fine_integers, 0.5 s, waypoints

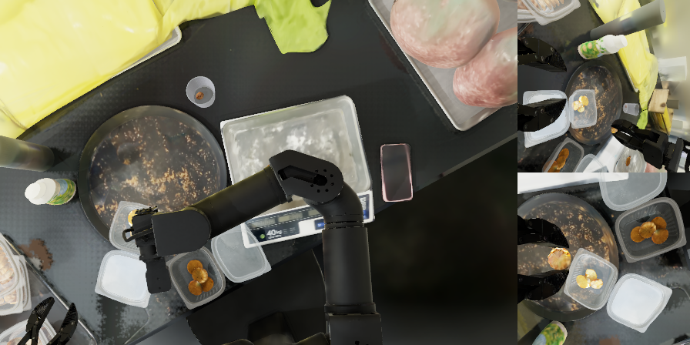R 370 62 168, 10 9 -99, 25 96 12, 35. L 285 331 217, 62 -53 -57, -65 -76 0, 43. Camera 319 -188 1396, 5 -2 -100, -42 -91 0
37013,6166,16840,3994,30198,1616,3513,28508,33085,21652,23829,-8727,12380,4332

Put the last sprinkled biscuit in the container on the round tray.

37736,15136,8972,3951,30226,1579,2830,28516,33089,21656,23819,-8721,12392,4364
